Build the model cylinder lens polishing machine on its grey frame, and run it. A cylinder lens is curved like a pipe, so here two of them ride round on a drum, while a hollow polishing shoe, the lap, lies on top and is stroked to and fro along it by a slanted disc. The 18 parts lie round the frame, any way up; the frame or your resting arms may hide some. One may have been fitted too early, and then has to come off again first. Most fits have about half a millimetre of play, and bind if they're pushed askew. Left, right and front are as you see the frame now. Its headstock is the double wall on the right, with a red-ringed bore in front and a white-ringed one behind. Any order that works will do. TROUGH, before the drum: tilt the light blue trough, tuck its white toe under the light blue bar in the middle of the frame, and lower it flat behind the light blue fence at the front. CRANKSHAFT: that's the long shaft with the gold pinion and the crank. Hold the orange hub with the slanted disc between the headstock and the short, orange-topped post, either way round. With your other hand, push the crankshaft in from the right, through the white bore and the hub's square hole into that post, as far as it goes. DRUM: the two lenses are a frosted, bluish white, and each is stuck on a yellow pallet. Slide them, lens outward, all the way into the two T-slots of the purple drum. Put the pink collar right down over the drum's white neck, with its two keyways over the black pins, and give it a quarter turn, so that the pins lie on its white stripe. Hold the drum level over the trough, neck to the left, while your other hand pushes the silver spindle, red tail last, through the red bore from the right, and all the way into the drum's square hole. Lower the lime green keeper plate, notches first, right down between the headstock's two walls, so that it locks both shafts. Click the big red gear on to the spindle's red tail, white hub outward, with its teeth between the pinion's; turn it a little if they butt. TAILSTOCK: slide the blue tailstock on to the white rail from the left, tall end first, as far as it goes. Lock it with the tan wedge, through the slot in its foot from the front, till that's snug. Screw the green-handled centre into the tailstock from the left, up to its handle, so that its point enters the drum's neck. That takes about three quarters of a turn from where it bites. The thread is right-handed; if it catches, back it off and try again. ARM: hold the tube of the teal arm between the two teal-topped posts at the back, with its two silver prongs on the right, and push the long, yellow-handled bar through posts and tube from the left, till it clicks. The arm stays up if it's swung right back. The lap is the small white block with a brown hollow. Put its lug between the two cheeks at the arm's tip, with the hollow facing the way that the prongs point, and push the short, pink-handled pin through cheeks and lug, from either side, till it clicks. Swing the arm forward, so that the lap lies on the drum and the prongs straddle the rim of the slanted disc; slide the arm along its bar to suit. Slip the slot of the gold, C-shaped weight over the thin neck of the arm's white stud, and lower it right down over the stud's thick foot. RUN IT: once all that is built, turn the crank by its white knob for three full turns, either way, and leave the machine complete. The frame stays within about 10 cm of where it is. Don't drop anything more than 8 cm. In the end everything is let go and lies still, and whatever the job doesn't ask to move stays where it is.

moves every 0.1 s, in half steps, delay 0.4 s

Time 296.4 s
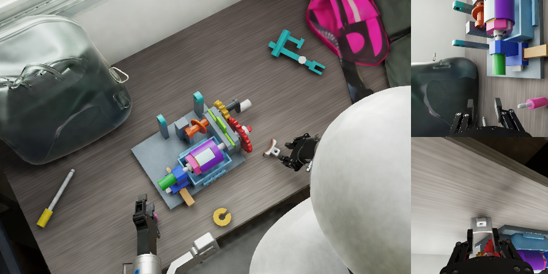C572 R548794338456586526449500414029e636688347 L463775305490545589535585460034e441687203

L442484496484488488500
L434486494479488485500
L438484496484490491500
L438488499485488489500
L432498493480486483500
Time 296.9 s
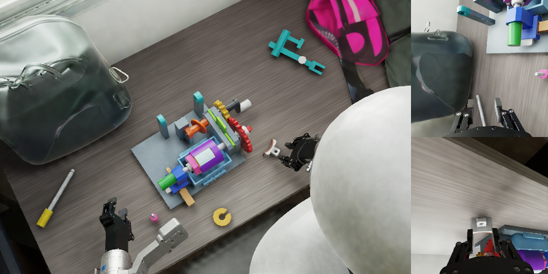C572 R548794338456586526449500414029e636688347 L450772302488561578550572452034e438673201

L434492498484488491500
L434496498484488491500
L429506495479486485500
L433502500484488488500
L436506502485488489500
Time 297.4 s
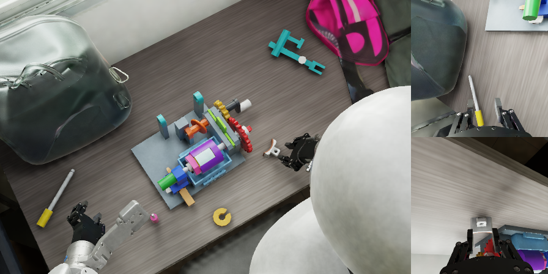C572 R548794338456586526449500414029e636688347 L434771299490576564564554446034e438666200

L432516497481484484500
L439512501484486488500
L444520504484488488500
L441532502481486484500
L446526505486486487500
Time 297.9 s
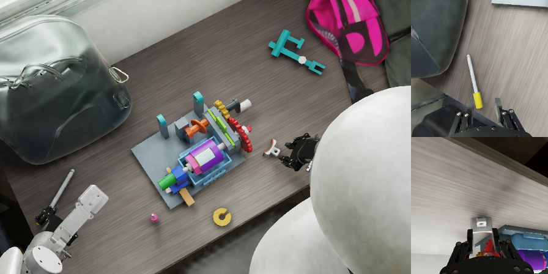C572 R548794338456586526449500414029e636688347 L418774297494587548576535446034e437671203

L457532507485488489500e499560537
L466542503482488487500e502564545
L475544506486486487500
L480528507491492492500
L488524505492494493500
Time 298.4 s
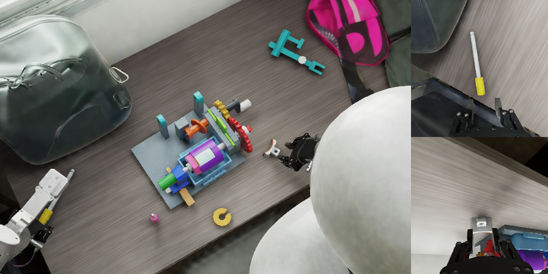C572 R548794338456586526449500414029e636688347 L407781297500594535584519448034e436681210

L494524503494494494500
L498524503493496496500
L498520503495496497500
L498516503498496496500
L497514501495496497500
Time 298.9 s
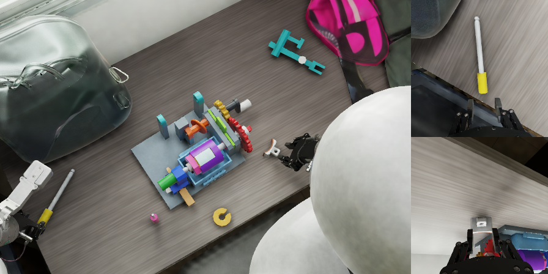C572 R548794338456586526449500414029e636688347 L403789297505596526588507454034e436691218

L499514502
L500514504498498496500
L497514501
L499506502
hold
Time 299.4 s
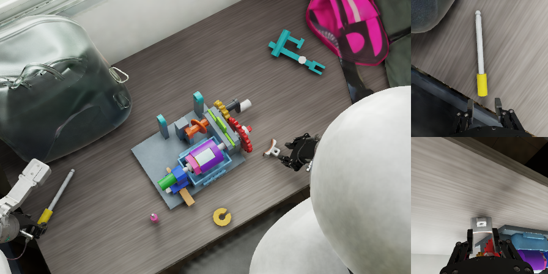C572 R548794338456586526449500414029e636688347 L403793298507597522590503456034e436694223

hold
hold
hold
R494516503
R488528509
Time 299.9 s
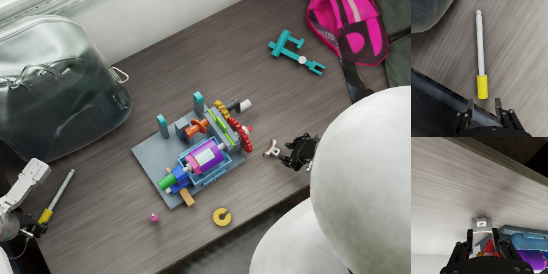C572 R548794338456586526449500414029e636689347 L403795298508597521590502456034e436695225

R484530507
R489518503
R491514499
R492514502
R492514502
R492514502
R493514500
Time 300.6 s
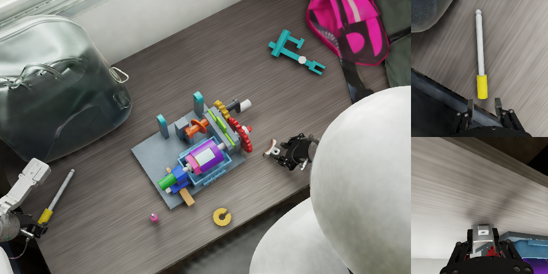C572 R546800340457586527448500414029e632691348 L403795297508597521590502456034e436695225

R493512500
R493512500
R496506500
hold
hold
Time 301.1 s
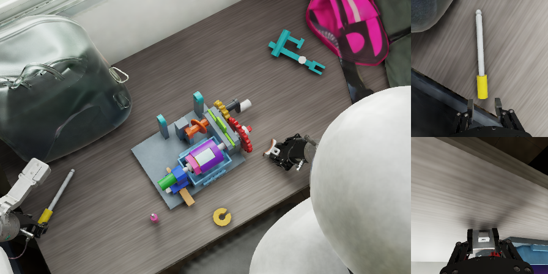C572 R545803341457586527448500414029e630693348 L402795298508597521590502456034e436695225

hold
R498500499500498500471
R500500500500498500471
R500500500500500500482
R502500501500500500484
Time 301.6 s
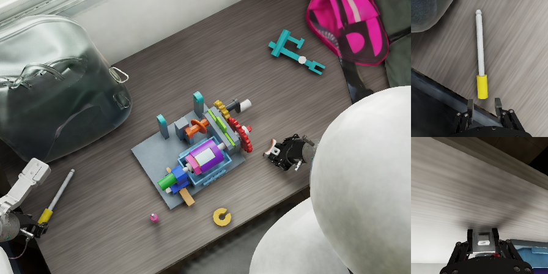C572 R544804341457586526448500414029e629694348 L402795298508597521590502456034e436695225

R502500501500500500484
R500500500500500500484
hold
hold
hold
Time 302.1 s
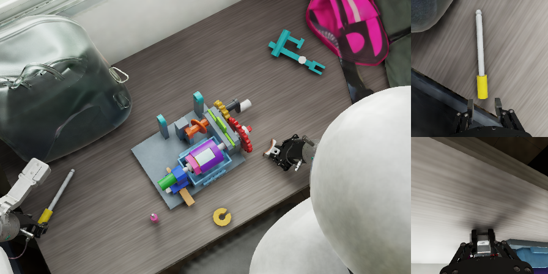C572 R544804341456586526449500414017e630693348 L402795298508597521590502456034e436695225

hold
R500472500
R500444500
R501440503490510501490
R497448505478520501490
R495452504472524500490
R493452505472524500490
R490454506474524501490
R488454505473524503490
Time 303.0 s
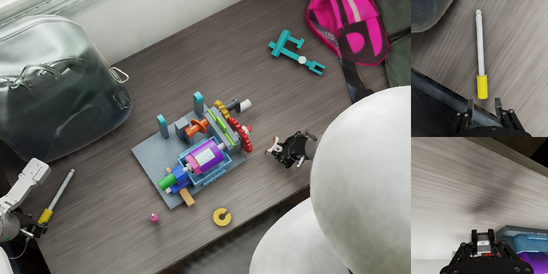C572 R544794340459588521443493418017e633689348 L403795298508597521590502456034e436695225

R486454504471524502490
R485456505472526500490
R481456505474526501490
R480458502474524501490
R477462503472524500490
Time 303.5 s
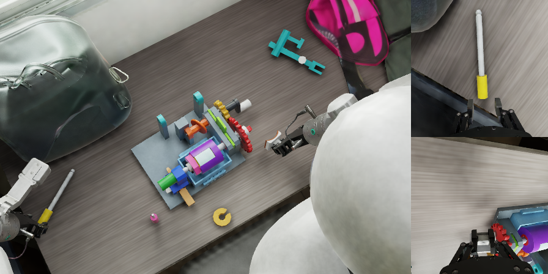C572 R543784339462592505427473438017e637683348 L403795298508597521590502456034e436695225

R475464506472524500490
R470466503472524500490
R468468502473524498490
R465472500472524500490
R462474501474524501490e485514505
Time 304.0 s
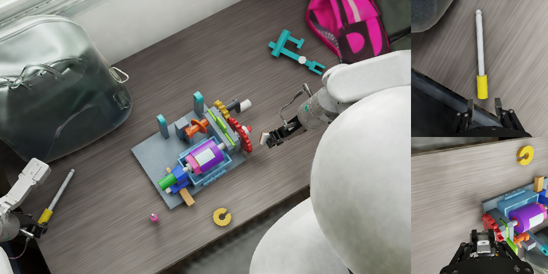C572 R538774338462592489415460465017e637681349 L403795298508597521590502456034e436695225

R463480499472524500490
R462484494470524499490
R461488496470526499490
R459490495472526500490
R459496495472524500490
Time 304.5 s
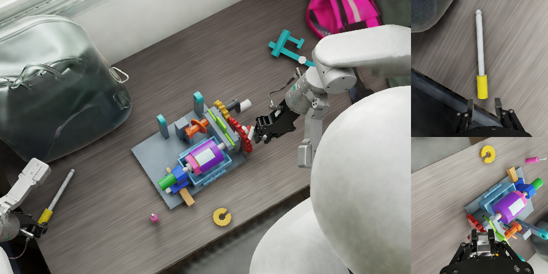C572 R529767337458587474410456496017e633682351 L403795298508597521590502456034e436695225

R457496494470524499490
R456498495470524499490
R457502494470524499490
R457506494470526499490
R458508492469526501490
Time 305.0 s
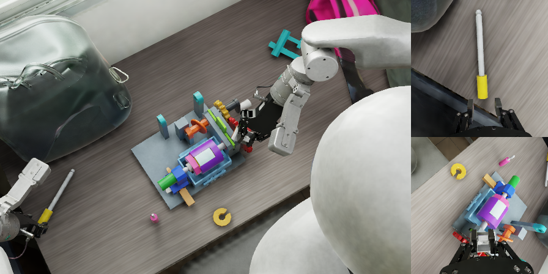C572 R519764335452579462413460528017e628687352 L403795298508597521590502456034e436695225

R458512492469526501490
R460516493470524499490
R463518492470524499490
R465520493470524499490
R480516495482514499490
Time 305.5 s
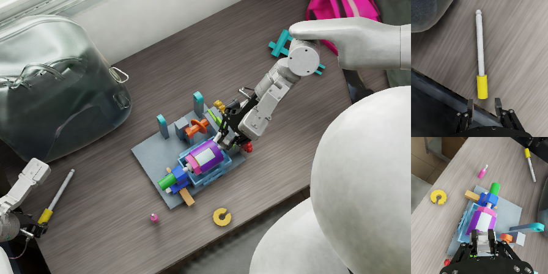C572 R509765334442567454422471556017e622693352 L403795298508597521590502456034e436695225

R484516495484512500490
R483514497481516501490
R484518495484514500490
R489514496488510500490
R491510499489508498490
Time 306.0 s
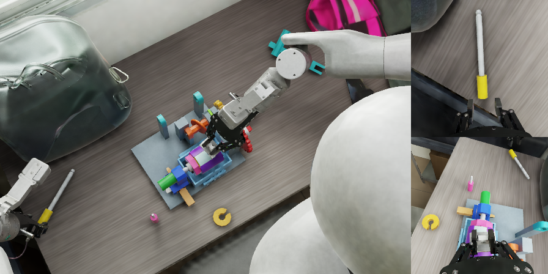C572 R501769333435558451433485573017e618699351 L403795298508597521590502456034e436695225

R494512499489510498490
R494512499490510501490e501520487
R497514498488508500490
R497514498488508500490
R498508499495504501490
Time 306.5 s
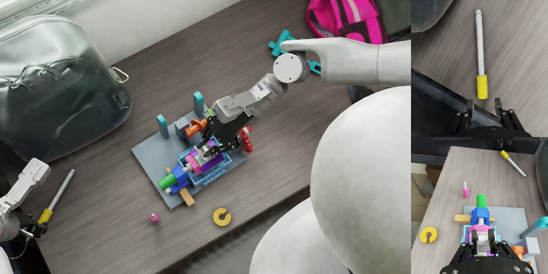C572 R499772332430553452440494580017e616703349 L403795298508597521590502456034e436695225

hold
hold
hold
R500504500499500502490
R500510500495500504490
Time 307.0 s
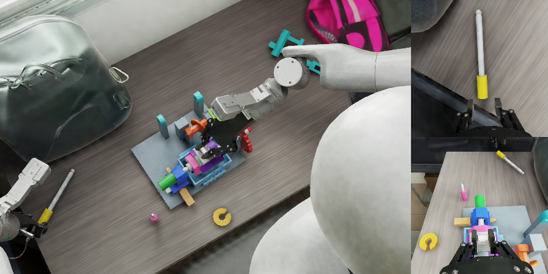C572 R498775332428549452444499583017e616706347 L403795298508597521590502456034e436695225

R500512500495500504490
R501512498
R501508498498500503490
R501506498
hold
hold
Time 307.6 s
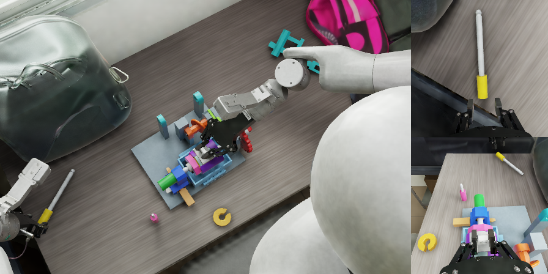C572 R498776332426547451444499583017e615707346 L403795298508597521590502456034e436695225

hold
R500500500500500500514
R500500500500500500509
R500500500500500500507
hold
hold
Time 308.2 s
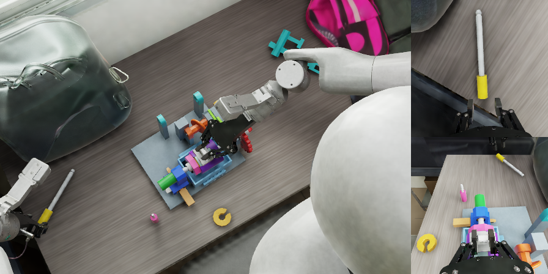C572 R498777332426545451444499583017e615707346 L403795298508597521590502456034e436695225

hold
R515488511500500500507
R532478521500500500507 L498500499498500499500
R544474540507498495505
R544472547513496489500
R543472558520494486500
R543476562523492484500
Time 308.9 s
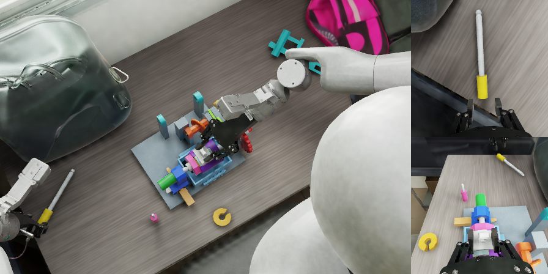C572 R501775334426545450444500583031e617705346 L402794297509597521590501456034e436695225

R531482553520494486500
R531484553518494485500
R538488557520492482500
R531488553520494486500
R529490554520494486500
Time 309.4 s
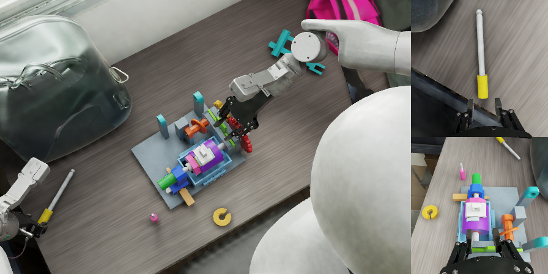C572 R511770346435561455440494580032e623697350 L402794297509597521590501456034e436695225

R536494558520494482500
R530492555518496485500
R531496558518494485500
R537500563522492483500
R528498556518494485500
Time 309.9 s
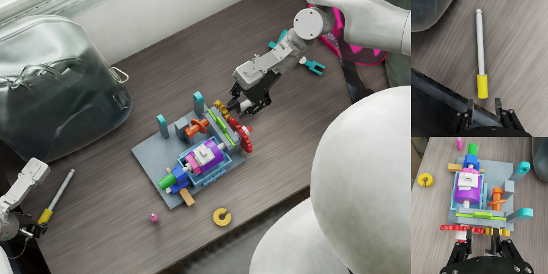C572 R520769359448577463434491574032e624690353 L402794297509597521590501456034e436695225

R527500553517494487500
R534504561521494484500
R529502554518494485500
R527504553518494485500
R532510560520494482500
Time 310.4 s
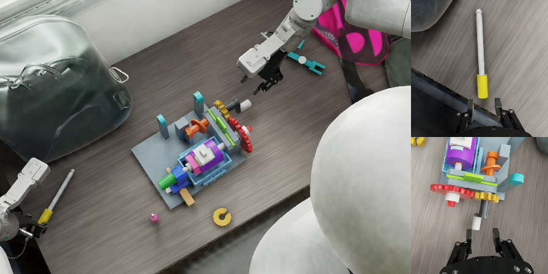C572 R528769373461588473428489568032e622685355 L402794297509597521590501456034e436695225

R527508553516494484500
R525510552518494485500
R531516558522492483500
R527516548518494485500
R523520548515494486500
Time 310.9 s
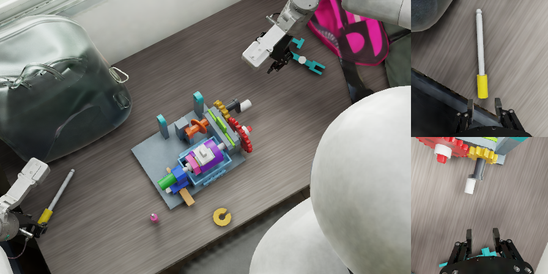C572 R536771387475596487423489563032e619683357 L402794297509597521590501456034e436695225

R528526556519492483500e473490510
R524524546518494485500e476488509
R521526543518494485500
R520530542518494485500
R517532535514494487500
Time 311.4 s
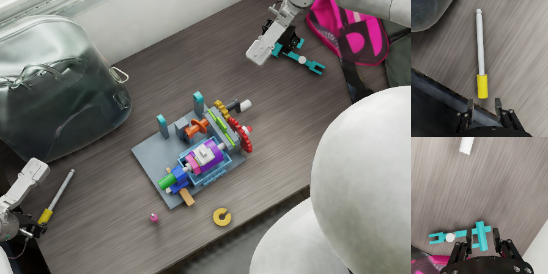C572 R544777401490599503418490556032e614682359 L402794297509597521590501456034e436695225

R512524523510496492500
R510522515507496492500
R509522512507496492500
R506522510506498494500
R505518507505500496500
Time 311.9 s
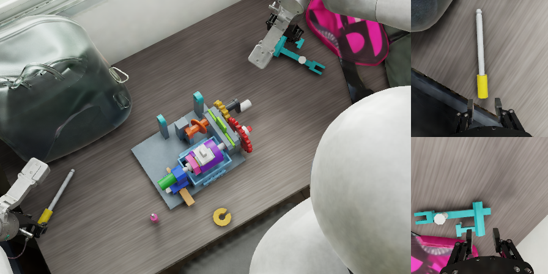C572 R548783410500599516414492551032e609682360 L402794297509597521590501456034e436695225

R505514507505498496500
R506514506
R506514506504498498500
R506514506505498496500
R504510505
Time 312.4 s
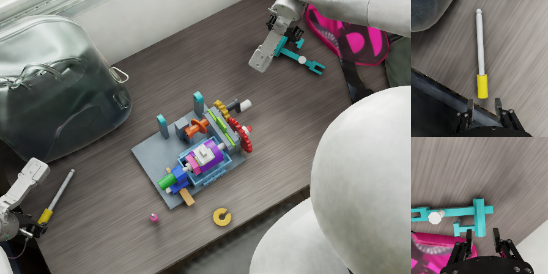C572 R550787413505598521413494549032e606684360 L402794297509597521590501456034e436695225

R501506503
hold
hold
hold
L502518504
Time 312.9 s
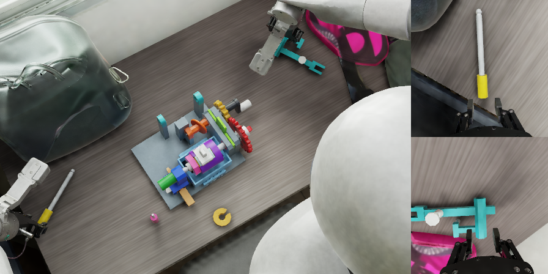C572 R551790414506597523412494548032e605685360 L402794297509597521590501456034e436695225

L503530506
L505534507
L502520504
L502516504
L501516503
L502516504
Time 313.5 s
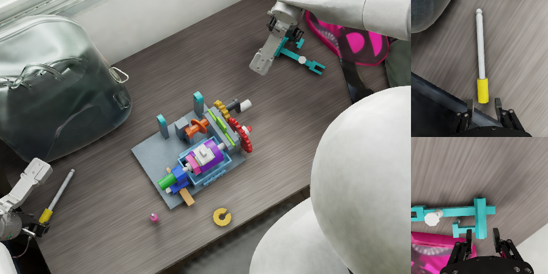C572 R551790414506597523412494548032e604685360 L403799298509597521590501456034e437697227

L501514503
L501514503
L501514503
L501512503
L501508503
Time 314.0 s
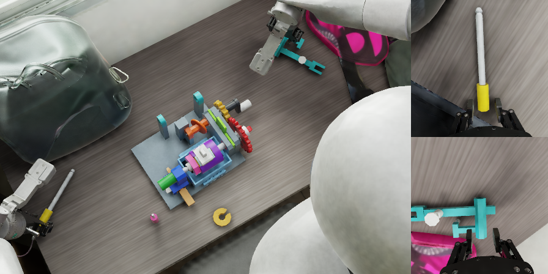C572 R551790414506597523412494548032e604685360 L403803299509597521590501457034e438700230

hold
hold
hold
L498500499500500500466
L498500499500500500466
